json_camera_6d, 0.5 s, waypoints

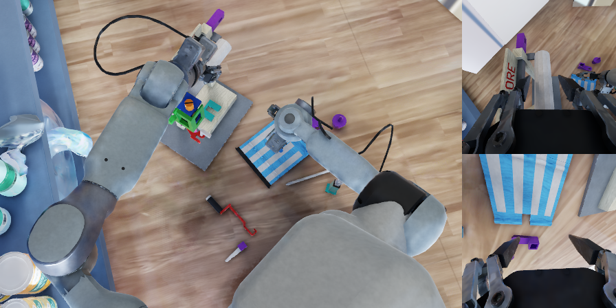R 177 -101 1421, 7 -9 99, -78 -63 0, 97. L -55 -241 1153, 28 -35 89, 81 58 -2, 58. Camera 1433, 0 -27 -96
{"right": {"position": [0.177, -0.101, 1.421], "rotation": [-0.627, 0.771, 0.112, -0.776, -0.631, 0.001], "gripper": 0.097}, "left": {"position": [-0.055, -0.241, 1.153], "rotation": [0.509, -0.734, -0.449, 0.815, 0.580, -0.024], "gripper": 0.058}}

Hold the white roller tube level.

{"right": {"position": [0.173, -0.103, 1.438], "rotation": [-0.701, 0.706, 0.104, -0.694, -0.708, 0.130], "gripper": 0.098}, "left": {"position": [-0.055, -0.241, 1.153], "rotation": [0.509, -0.734, -0.449, 0.815, 0.579, -0.024], "gripper": 0.058}}
